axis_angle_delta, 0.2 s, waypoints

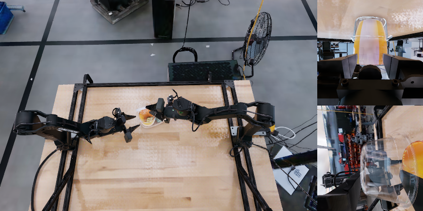R 124 18 180, 24 94 -26, -6 -25 -97, 52. L 99 97 90, 38 -84 -39, 91 42 -1, 48. Camera -211 -28 996, 40 0 -91, -2 -100 -1

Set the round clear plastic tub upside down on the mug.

right position: 0.0 0.0 -0.3; gripper: 4.0
left position: 0.2 -0.5 -0.1; rotation: 0.25 -0.93 -0.27 0.1; gripper: 4.8
